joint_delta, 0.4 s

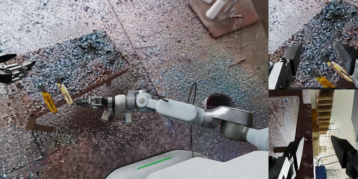R joints -43 77 -37 68 -76 20 26, 366 266 256, 24 97 1, -1 -1 100, 46. L joints 63 29 2 -117 -91 0 10, 469 356 466, 66 -33 -68, -51 -85 -9, 53. Camera 191 161 864, 28 -23 -93, -26 -95 16

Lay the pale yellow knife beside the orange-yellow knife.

R480399513614520511485501 L500500500500500500500501
